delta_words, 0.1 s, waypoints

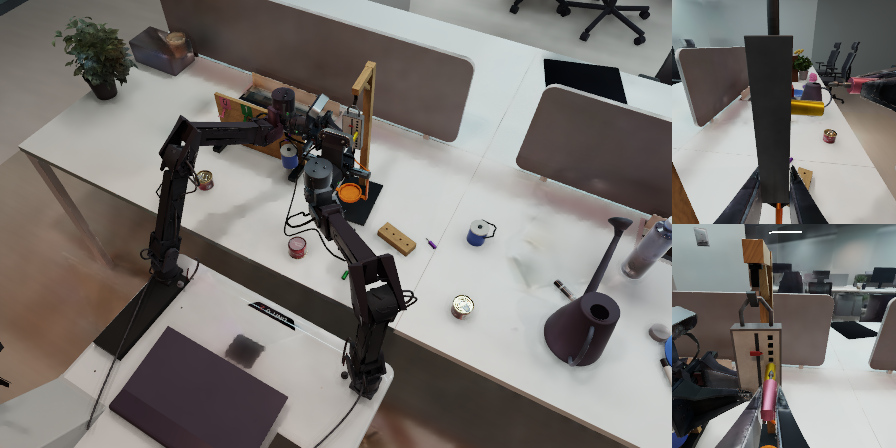R 29 853 887, 40 2 92, 92 -1 -40, 10. L 22 908 968, 92 1 -38, -38 -3 -92, 18. Camera 1189, 0 80 60, 100 0 0

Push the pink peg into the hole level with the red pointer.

R right 1 up 1 away 9 tipaway 0 close 10 L right 0 tipaway 0 close 18
